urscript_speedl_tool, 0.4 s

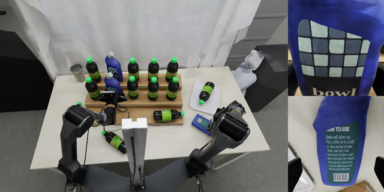R 407 886 404, -12 99 12, -60 3 -80, 98. L -180 817 587, 0 18 98, 100 0 0, 86. Camera 976, 0 83 56, 100 0 0

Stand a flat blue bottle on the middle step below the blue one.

speedl(in_tool([0.001, -0.001, 0.003, 0.01, 0.00, -0.01]), a=5) # right
rq_move(1) # right
speedl(in_tool([-0.005, 0.003, -0.001, -0.01, -0.01, 0.00]), a=5) # left
rq_move(99) # left
